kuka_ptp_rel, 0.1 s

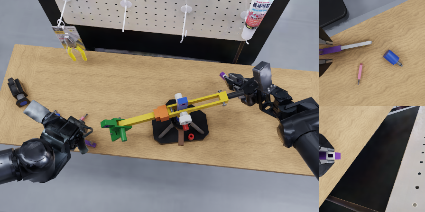R joints -61 -42 82 -59 -63 3 25, 632 -194 187, 59 64 -50, 72 -69 -3, 13. L joints -58 67 -86 -128 155 -40 69, 378 269 199, 17 5 -98, 90 -42 13, 23. Camera 136 -7 1164, 36 4 -93, 11 -99 0

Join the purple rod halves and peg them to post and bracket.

R: GRIP(0.0)
L: PTP_REL {A1 0.25, A2 -0.59, A3 1.25, A4 1.64, A5 3.17, A6 -0.64, A7 -0.02}
L: GRIP(23.9)
